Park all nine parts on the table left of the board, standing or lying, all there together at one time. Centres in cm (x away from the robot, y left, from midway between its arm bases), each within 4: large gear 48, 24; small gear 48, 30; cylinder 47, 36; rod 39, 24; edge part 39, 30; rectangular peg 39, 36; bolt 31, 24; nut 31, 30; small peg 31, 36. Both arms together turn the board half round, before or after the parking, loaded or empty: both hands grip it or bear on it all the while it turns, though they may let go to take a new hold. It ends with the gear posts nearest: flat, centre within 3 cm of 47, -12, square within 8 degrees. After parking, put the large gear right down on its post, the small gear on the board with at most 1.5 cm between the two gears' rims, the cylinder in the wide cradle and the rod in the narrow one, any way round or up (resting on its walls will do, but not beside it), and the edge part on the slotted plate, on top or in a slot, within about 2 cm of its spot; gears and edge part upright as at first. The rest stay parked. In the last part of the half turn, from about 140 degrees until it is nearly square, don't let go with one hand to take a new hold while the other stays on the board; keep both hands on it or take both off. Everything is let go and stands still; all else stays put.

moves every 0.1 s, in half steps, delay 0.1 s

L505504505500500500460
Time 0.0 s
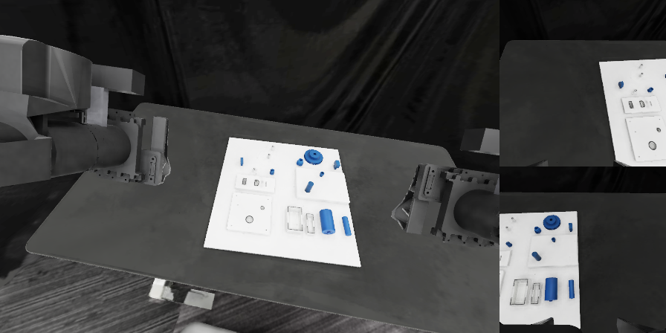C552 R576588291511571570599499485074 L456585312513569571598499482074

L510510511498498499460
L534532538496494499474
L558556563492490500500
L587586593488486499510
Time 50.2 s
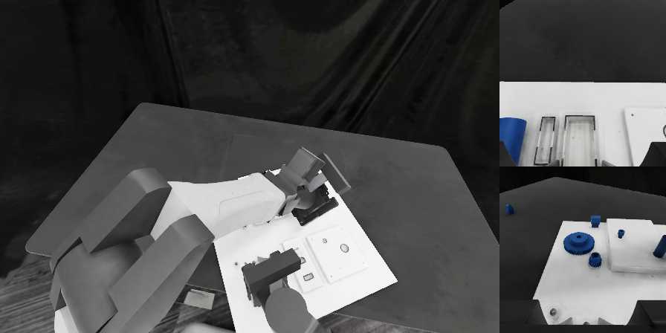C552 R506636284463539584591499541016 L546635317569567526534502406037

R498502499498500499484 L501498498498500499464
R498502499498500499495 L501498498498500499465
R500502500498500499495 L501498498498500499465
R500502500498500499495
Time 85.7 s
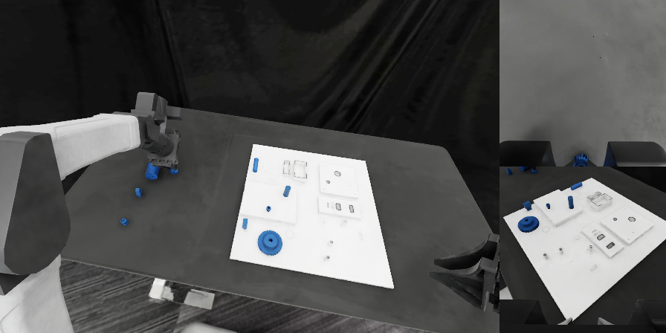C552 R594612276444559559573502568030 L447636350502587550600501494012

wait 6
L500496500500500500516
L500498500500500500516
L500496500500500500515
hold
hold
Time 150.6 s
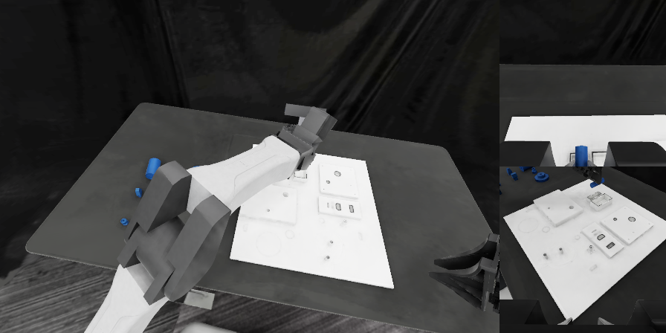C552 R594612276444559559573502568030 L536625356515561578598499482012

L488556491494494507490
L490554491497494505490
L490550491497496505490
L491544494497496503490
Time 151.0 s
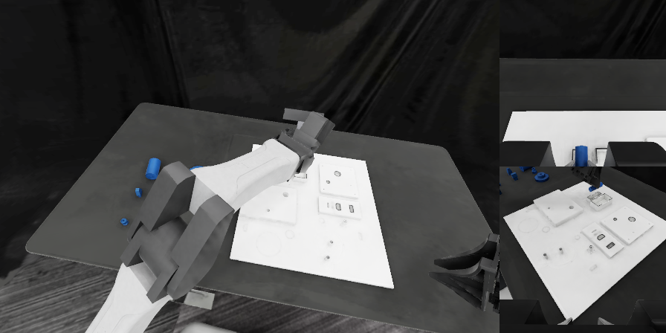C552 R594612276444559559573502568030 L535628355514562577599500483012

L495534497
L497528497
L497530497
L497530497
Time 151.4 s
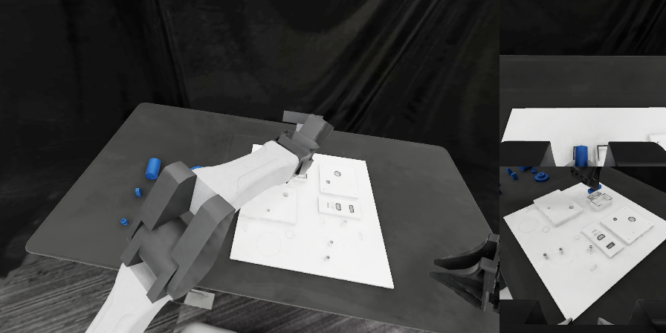C552 R594612276444559559573502568030 L535629355513562577599500483012

L497526497
L497520497
L499510498
hold
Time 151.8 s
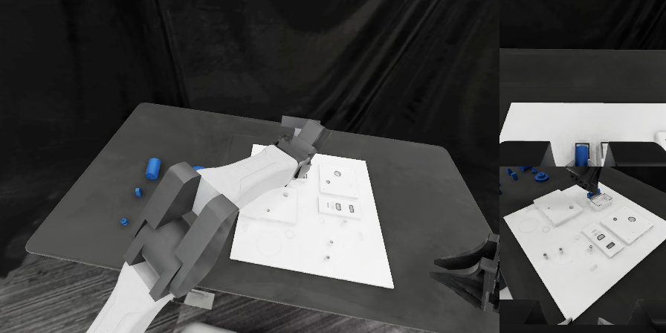C552 R594612276444559559573502568030 L534633354512563577599501485012

L504494501
L502496499
L502498499
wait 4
L500500500
L502502501
L502508501
L501514502
L502514501
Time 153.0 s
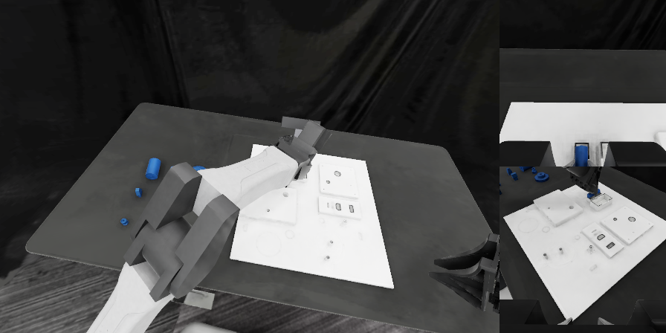C552 R594612276444559559573502568030 L535633355512562577599500485011

L500516500
L499514498
L499510498
L499510498
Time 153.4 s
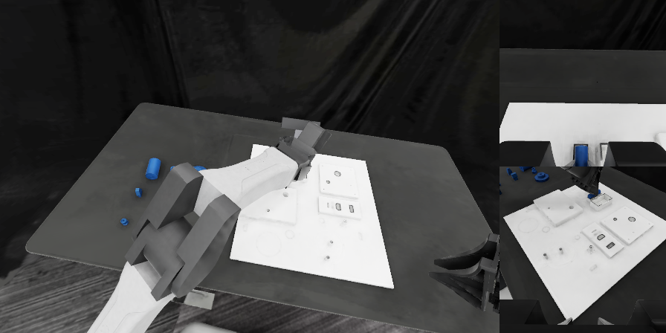C552 R594612276444559559573502568030 L535633355512562577599500485011

L499510498
L499508498
L498508499
L498506499
L499504498
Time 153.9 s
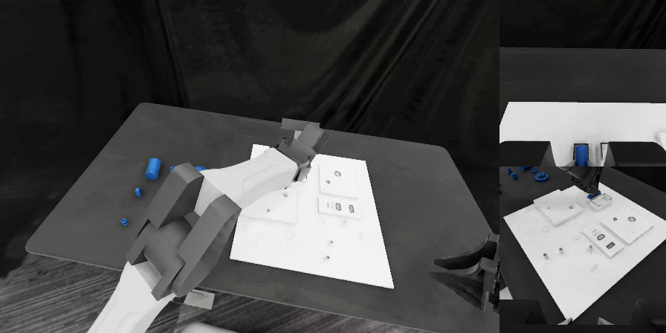C552 R594612276444559559573502568030 L535634355512562577599500485011

hold
hold
L499502498499500502514
L501502498499500502512
L499502498499500502511
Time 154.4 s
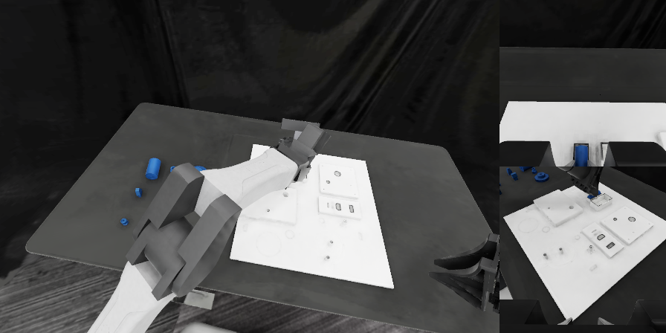C552 R594612276444559559573502568030 L535634355512562577599500485027

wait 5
L498486499
L497474497
L492436492
L487398486
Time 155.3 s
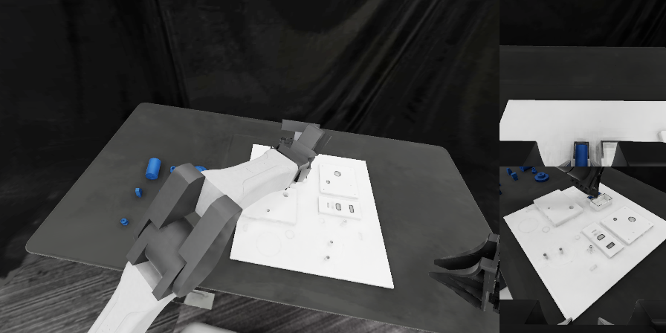C552 R594612276444559559573502568030 L534635354511563577599502485022

L474384487
L457372489505498497500
L411378491507494496500
L368398491507490496500
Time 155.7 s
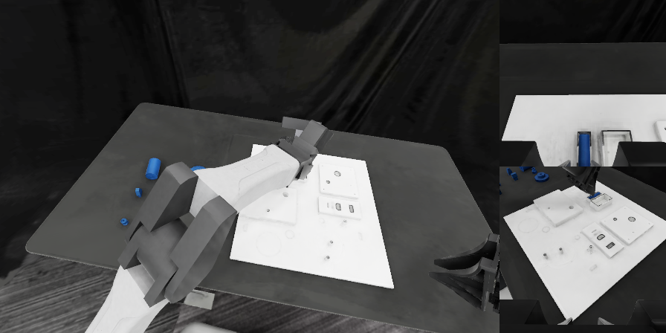C552 R594612276444559559573502568030 L531628349510566575599503484023

L329422499508488494534
L318432510511486490534
L323432512516490488521
L338424512518494486500
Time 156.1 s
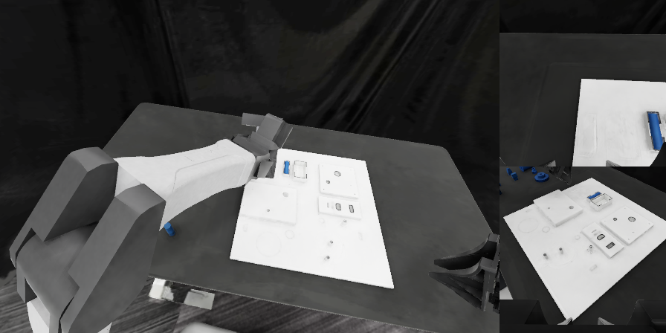C552 R594612276444559559573502568030 L498628345498569572600508496057

L350420511521498485500
L352418513522498485500
L347424510522498487500
L344432505520500489500
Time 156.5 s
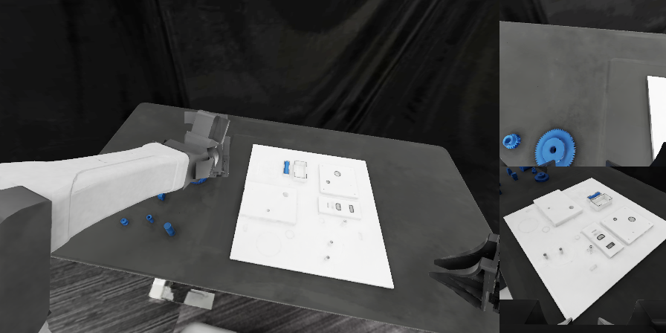C552 R594612276444559559573502568030 L469624342493569572600505504057

L342436504519500490500
L344440503519502492500
L370448506518504494500
L396456510517508496500
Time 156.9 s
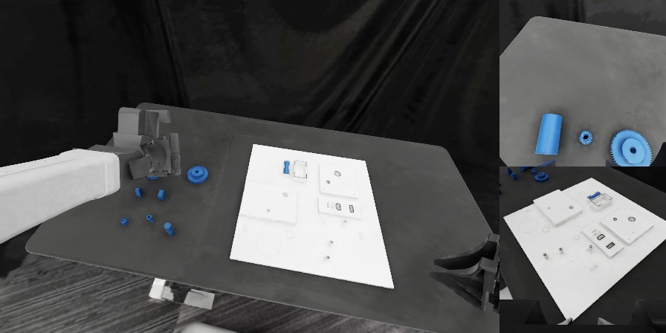C552 R594612276444559559573502568030 L438623340488568572599503514057

L445480527517512496500
L479502542517514496500
L499504543517512498500
L504508532511510497500
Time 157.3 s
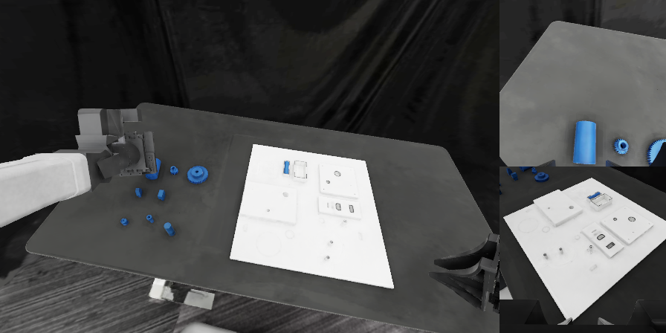C552 R594612276444559559573502568030 L432625343490566574599502512057

L505492522511508499500
L503476521513508499500
L501474519513506499500
L502478515511506499500
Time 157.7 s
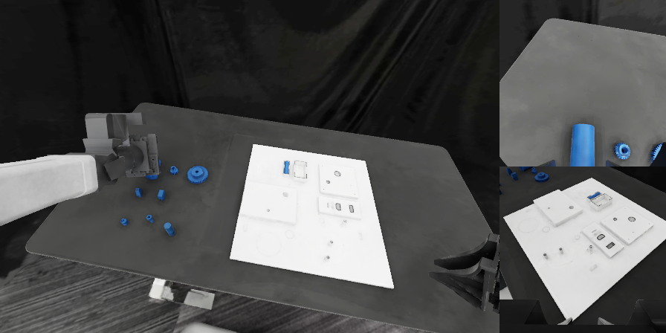C552 R594612276444559559573502568030 L432627344490566575599502511057

L502478515511506499500
L503480513509506498500
L501482511509506498500
L500484508507504498500
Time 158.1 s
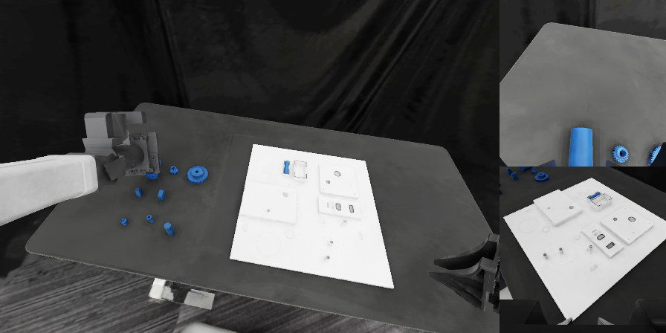C552 R594612276444559559573502568030 L433626345492564576600501509057

L497486505
L496490501
L496492499
L498492499
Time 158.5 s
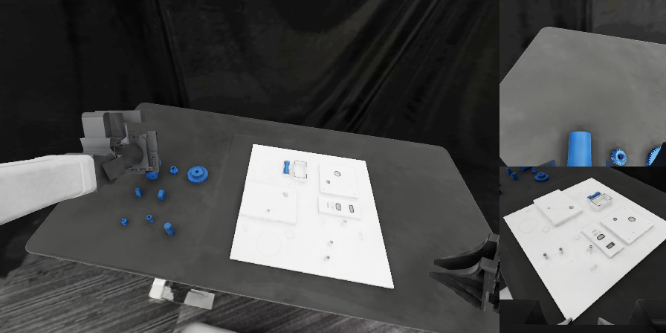C552 R594612276444559559573502568030 L433625346494563577600500508057

L498492499
L498492499
L498492499
L498492499
L501494498
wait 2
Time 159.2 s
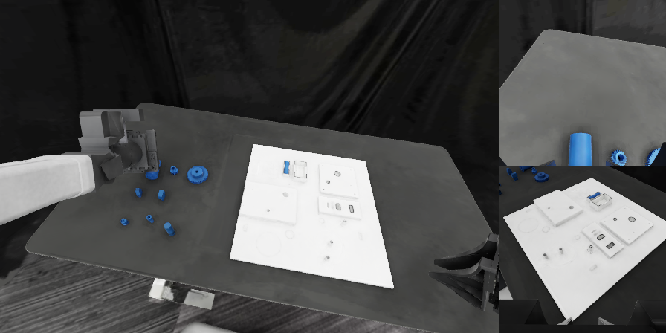C552 R594612276444559559573502568030 L433624346493562578600500508057

L501504498
L501504498
L501504498
L501504498
L501504498
hold
L498508506502500501500
L498512514
L498532522504500501500
L496550532
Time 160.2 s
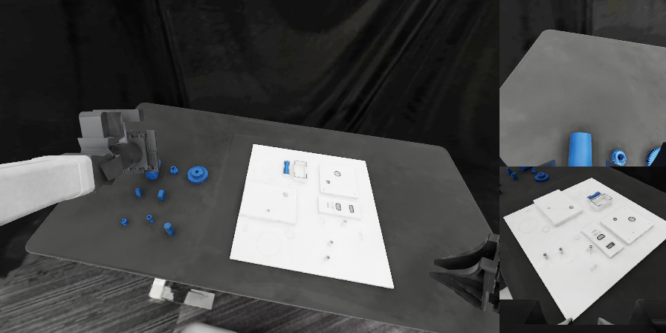C552 R594612276444559559573502568030 L433624346493561579600500508057

L496564532
L495570526
L495556517
L496542514499500502500
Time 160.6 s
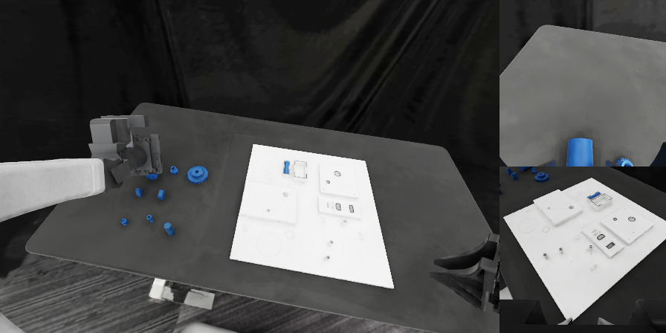C552 R594612276444559559573502568030 L433632349493562578600500508057

L497530510
L498526508
L497524505
L497526503
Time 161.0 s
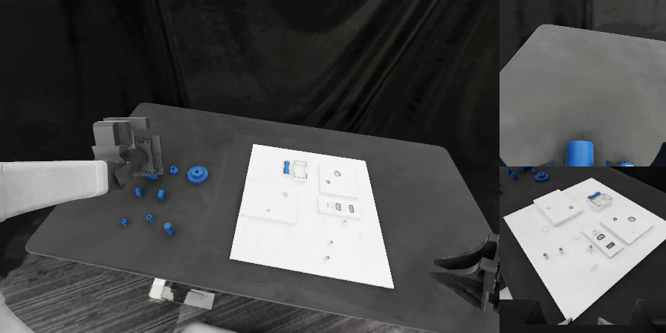C552 R594612276444559559573502568030 L433633350493561579600500508057

L498522501
L498512501
L497502503
L497496503
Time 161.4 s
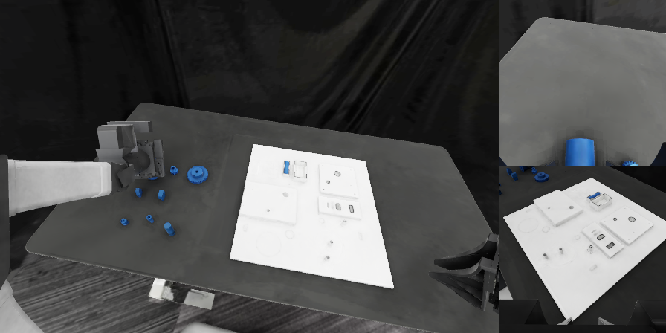C552 R594612276444559559573502568030 L433636350493562578600501508057

hold
hold
hold
L499500502500500500460
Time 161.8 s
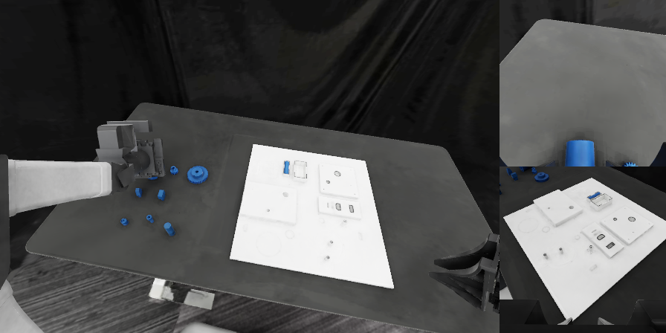C552 R594612276444559559573502568030 L433636350493562578600501508057

L499500502500500500460
L500500500500500500460
L499500502500500500471
L500500500500500500471
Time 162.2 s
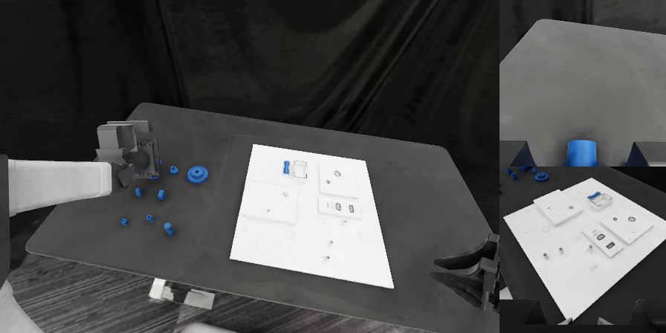C552 R594612276444559559573502568030 L432636350493562578600501508029

L500500500500500500471
L501488498
L500476494
L502442484
L505408474
L529398475
L553398485504502499490
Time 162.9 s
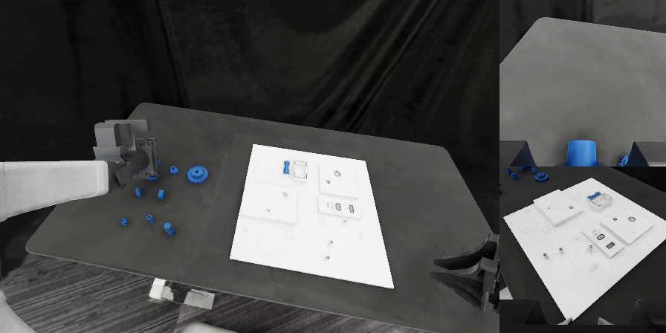C552 R594612276444559559573502568030 L433628348493562578600501508029

L604426496502506499490
L652456496499508498490
L681472493497508497490
L685474496497506495490
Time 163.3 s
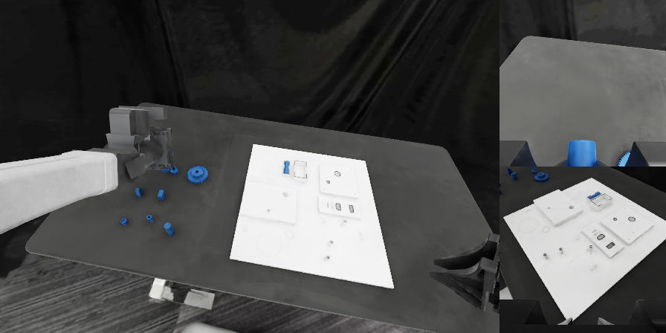C552 R594612276444559559573502568030 L453622348499561579600502499029

L675478502497500497490
L667488502495498497490
L664498497494496498490
L663500493492498500490
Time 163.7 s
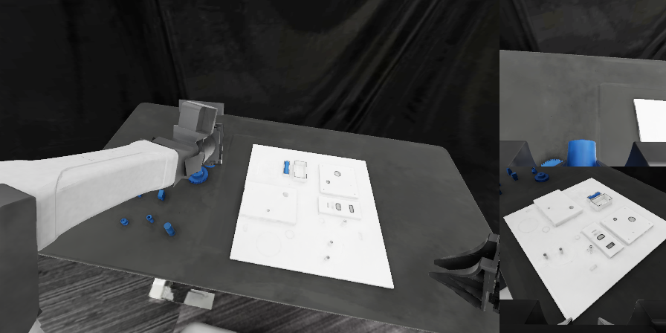C552 R594612276444559559573502568030 L484619351506559580600501492029

L665498493494498500490
L665494493494498500490
L665494493494500500490
L664496491493500502490
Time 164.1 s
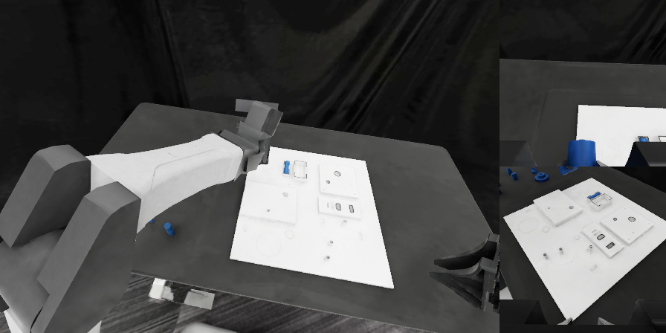C552 R594612276444559559573502568030 L515618353511559580599500487029

L654500488493500504490
L645506484490500506490
L601522477488498507490
L560538474487498509490
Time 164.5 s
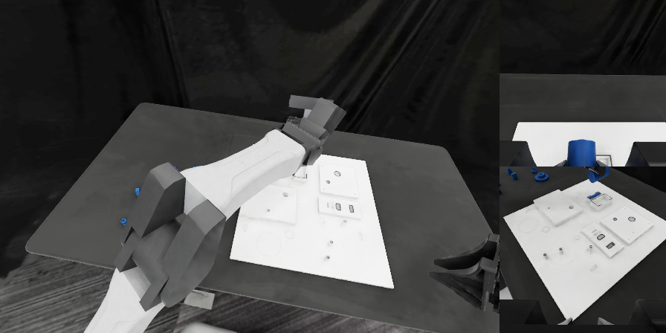C552 R594612276444559559573502568030 L545616355517557581598497481029

L512556470487494511490
L493562478489494510490
L486554482490494508490
L491546485493494504490
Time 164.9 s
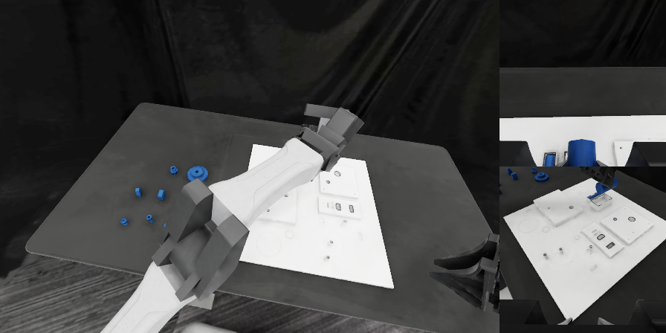C552 R594612276444559559573502568030 L546624353514561578598501482029

L499530489
L500526492
L502520492
L503512495
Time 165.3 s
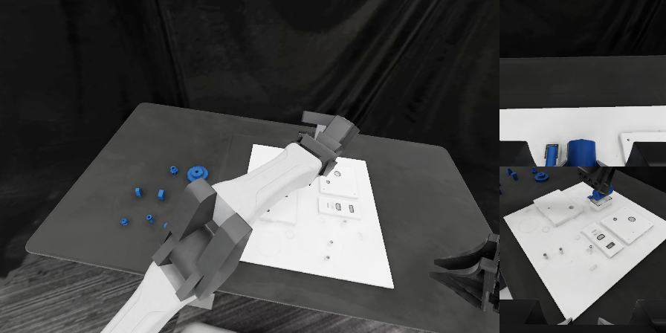C552 R594612276444559559573502568030 L545627352512562577598502482029

L505506495
L505508495
L503508495
L503508495
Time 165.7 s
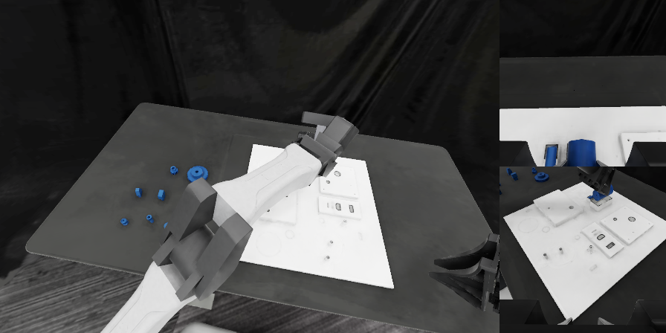C552 R594612276444559559573502568030 L545627352512562578599502483029

L503510495
L501508496
L501506496
L501504498
